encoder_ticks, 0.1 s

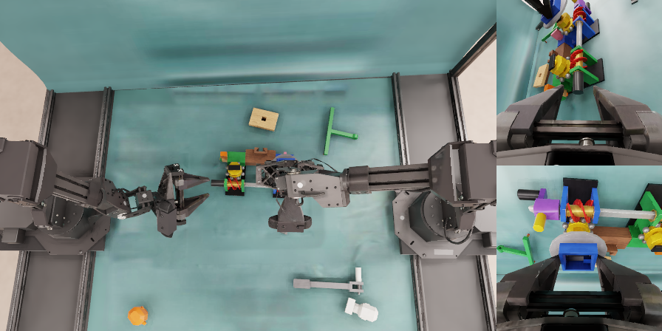R joints -3 11 16 -26 64 -81, 103 -83 114, 40 0 -92, 0 100 0, 45. L joints 0 8 69 -20 -57 52, 63 119 72, 29 -89 -36, -74 3 -67, 39. Camera -159 -6 1039, 28 2 -96, 1 -100 -1
2018,2177,2226,1755,2776,1126,45,2048,2134,2835,1816,1402,2638,39

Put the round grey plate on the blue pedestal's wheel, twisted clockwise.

2018,2177,2226,1755,2776,1126,24,2053,2135,2835,1818,1406,2641,39
